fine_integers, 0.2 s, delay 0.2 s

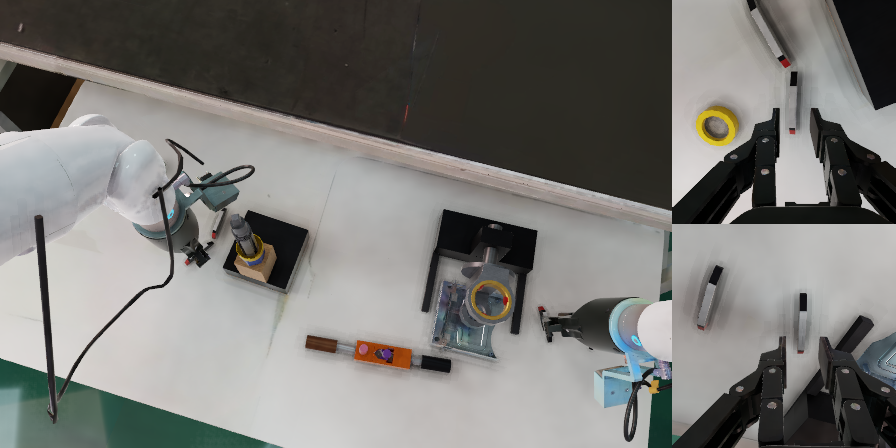R 461 -317 44, 20 7 -98, -36 93 0, 25. L 464 302 43, 10 7 -99, -57 -81 -11, 25. Camera 232 5 931, 34 7 -94, 20 -98 0
46120,-31684,4410,-5314,28864,488,2531,46396,30193,4282,-28996,9165,-1064,2482

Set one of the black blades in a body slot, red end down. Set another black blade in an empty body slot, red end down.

46287,-31471,2741,-5325,28877,486,2420,46575,30517,2591,-28948,9212,-1058,2410
